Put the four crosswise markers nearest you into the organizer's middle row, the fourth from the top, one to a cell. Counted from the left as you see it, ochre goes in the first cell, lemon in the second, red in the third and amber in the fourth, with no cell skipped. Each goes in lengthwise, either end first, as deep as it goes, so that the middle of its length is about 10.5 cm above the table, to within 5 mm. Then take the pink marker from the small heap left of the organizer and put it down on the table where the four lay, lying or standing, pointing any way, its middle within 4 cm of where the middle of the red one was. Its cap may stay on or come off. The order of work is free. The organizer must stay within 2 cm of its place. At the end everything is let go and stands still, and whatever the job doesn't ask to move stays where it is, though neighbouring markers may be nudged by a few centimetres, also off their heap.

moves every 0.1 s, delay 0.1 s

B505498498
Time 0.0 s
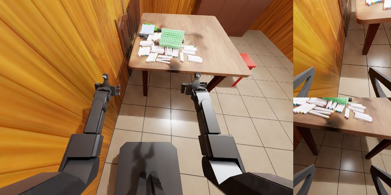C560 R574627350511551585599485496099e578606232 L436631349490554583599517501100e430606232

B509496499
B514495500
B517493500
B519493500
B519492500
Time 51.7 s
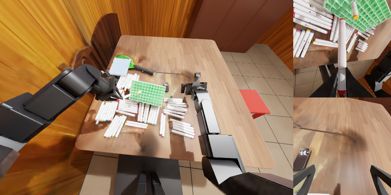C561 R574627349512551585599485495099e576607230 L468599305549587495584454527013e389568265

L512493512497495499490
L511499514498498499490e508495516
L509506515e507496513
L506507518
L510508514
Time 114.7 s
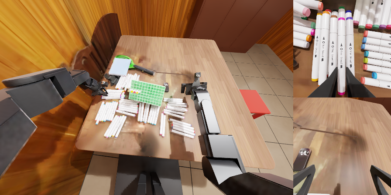C561 R574627349512551585599485495099e576607230 L423654343546589501502500400015e409556293

hold
L500500501
L500502501
L499505500
L502506500
L503507499
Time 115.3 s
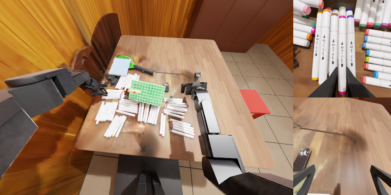C561 R574627349512551585599485495099e576607230 L423655343546589502503500400015e410556294

L502508498
L500507497
L501507496
L501506496
L501506496
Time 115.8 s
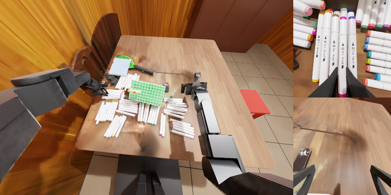C561 R574627349512551585599485495099e576607230 L423655344547588502503501400015e412556295

L501506496
L501506496
L501506496
L501506496
L501502497
L500498497
L500494498
L502491500
L500488502
L498486504
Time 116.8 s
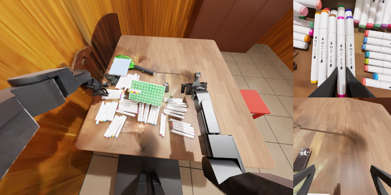C561 R574627349512551585599485495099e576607230 L424654343545590499501499400015e411556294

L498489504
L499490506
L500492506
L500492505
L500492505
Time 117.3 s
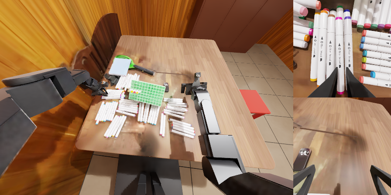C561 R574627349512551585599485495099e576607230 L423654342544590499501498400015e409555294

L500492505
L498495504
L498497502
hold
hold
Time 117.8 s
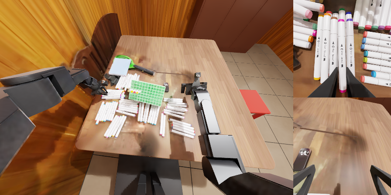C561 R574627349512551585599485495099e576607230 L423652344545589500502499400015e408554294

L500502499500499500500
L501505499500498500500
L500505498
L500505497
L501504497
L502504497
L501504498
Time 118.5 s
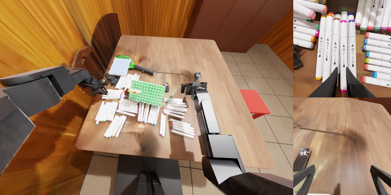C561 R574627349512551585599485495099e576607230 L424652344546589502503500400015e408554294

L500504497
L501504497
L502504497
L502503497
L499502498
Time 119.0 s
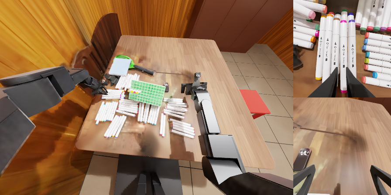C561 R574627349512551585599485495099e576607230 L424652344546589501503500400015e408555293

hold
hold
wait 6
L500500498
L500500497
L504500497
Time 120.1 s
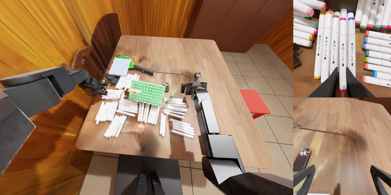C561 R574627349512551585599485495099e576607230 L423653343544590501504499400015e408555293

L503499499
L502498500
L501498500
L500498500
L501498500
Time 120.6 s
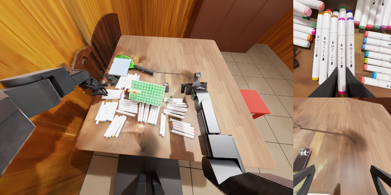C561 R574627349512551585599485495099e576607230 L424653343545589501504499400015e408555293

hold
hold
hold
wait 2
L499501500
L499503500
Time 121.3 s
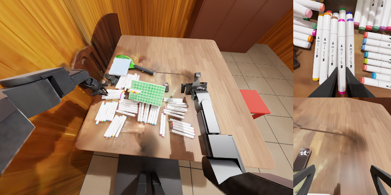C561 R574627349512551585599485495099e576607230 L424653343546589501504500400015e408555293

L498506499
L501508499
L498509497
L500510497
L505508498
